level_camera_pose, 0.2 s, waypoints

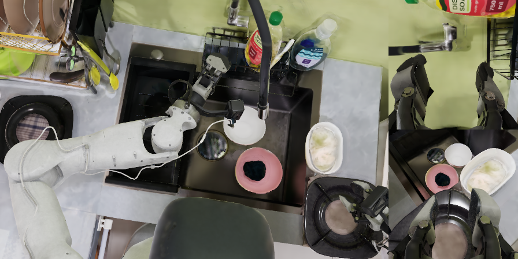R 398 1015 73, -61 49 62, 72 1 70, 40. L 68 952 399, 56 11 82, -6 99 -9, 59. Camera 1166, 0 97 23, 100 0 0
R600754268439549562572501570040 L517738350556511582494599491059

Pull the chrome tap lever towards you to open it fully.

done
